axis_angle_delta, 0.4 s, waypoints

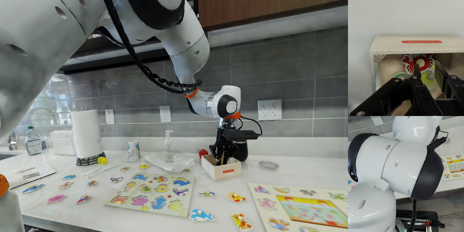R 630 -207 51, -1 13 -99, -66 74 11, 23. Camera -8 -313 352, 88 46 -11, 46 -89 -7

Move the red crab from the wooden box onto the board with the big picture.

position: 0.1 -0.4 -2.5; rotation: -0.77 -0.61 0.17 1.8; gripper: 2.4
